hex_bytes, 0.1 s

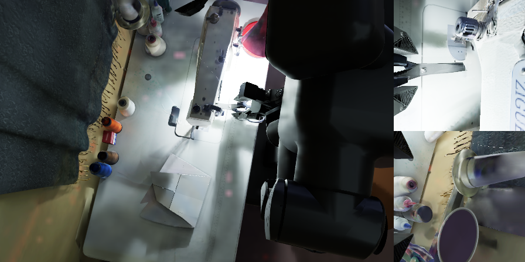R -78 883 556, -80 59 -10, -11 1 99, 103. L 145 1095 259, -51 85 10, 19 0 98, 50. Camera 1141, 0 99 15, 100 0 0

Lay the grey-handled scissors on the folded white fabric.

8008008008008008000007F17F67F07EC80582FEE9
